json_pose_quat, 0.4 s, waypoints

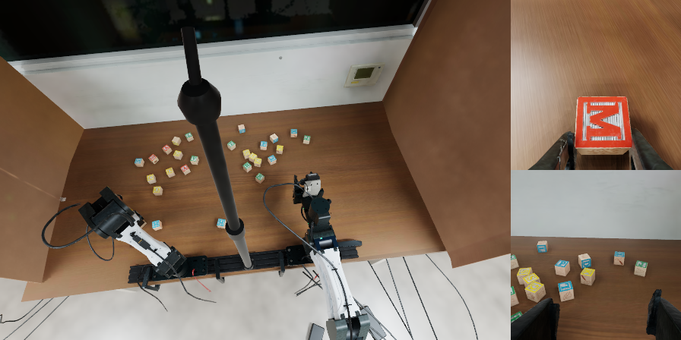R 244 -238 191, 99 5 -9, 5 -100 -1, 54. L 234 562 21, 25 78 -57, 95 -31 0, 29. Camera -182 -36 1009, 51 -3 -86, -10 -99 -3
{"right": {"position": [0.244, -0.238, 0.191], "rotation": [0.022, -0.738, -0.014, -0.674], "gripper": 0.054}, "left": {"position": [0.234, 0.562, 0.021], "rotation": [0.271, -0.719, -0.521, -0.373], "gripper": 0.029}}

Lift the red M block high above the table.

{"left": {"position": [0.238, 0.544, 0.107], "rotation": [0.251, -0.746, -0.482, -0.386], "gripper": 0.000}}
